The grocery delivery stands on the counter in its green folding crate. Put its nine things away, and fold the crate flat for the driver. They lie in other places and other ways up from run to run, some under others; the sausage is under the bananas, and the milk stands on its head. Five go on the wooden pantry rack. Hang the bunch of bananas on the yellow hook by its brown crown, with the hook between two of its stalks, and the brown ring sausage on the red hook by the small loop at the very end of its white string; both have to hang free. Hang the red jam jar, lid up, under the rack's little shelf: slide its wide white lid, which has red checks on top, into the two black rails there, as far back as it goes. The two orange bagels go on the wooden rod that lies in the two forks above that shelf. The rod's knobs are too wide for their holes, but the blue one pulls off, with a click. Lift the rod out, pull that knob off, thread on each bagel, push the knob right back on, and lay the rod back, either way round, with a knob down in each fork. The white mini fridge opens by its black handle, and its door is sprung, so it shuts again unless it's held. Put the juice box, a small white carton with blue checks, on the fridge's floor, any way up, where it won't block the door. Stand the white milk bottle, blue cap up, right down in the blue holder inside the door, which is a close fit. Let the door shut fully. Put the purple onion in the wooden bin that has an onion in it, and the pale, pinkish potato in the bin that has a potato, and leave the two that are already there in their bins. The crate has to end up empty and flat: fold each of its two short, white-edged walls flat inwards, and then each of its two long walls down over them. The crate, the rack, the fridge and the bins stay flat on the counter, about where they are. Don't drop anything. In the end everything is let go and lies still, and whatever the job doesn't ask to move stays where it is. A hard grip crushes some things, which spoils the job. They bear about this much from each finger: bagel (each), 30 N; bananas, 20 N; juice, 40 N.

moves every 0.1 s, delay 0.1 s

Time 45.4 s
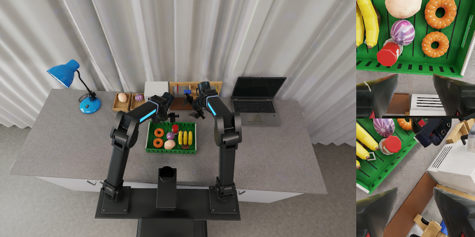C559 R512727400449584519447452570055 L481743390504599511400504500055

R546502472453536514500 L531512489489501505500
R534501476462528511500 L510507492493500504500
R523501480471521508500 L500505494496499503500
R508500486483510505500 L497503496498499502500
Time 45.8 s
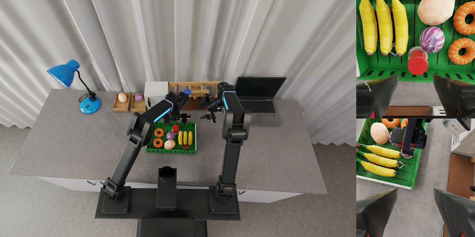C559 R529727394440580503487487598055 L494746388502600501400502502055

R501501490491504502500 L498503497
R499501493495501500500 L498504498
R499502493496501500500 L498503498
R499502493496500500500 L498503498
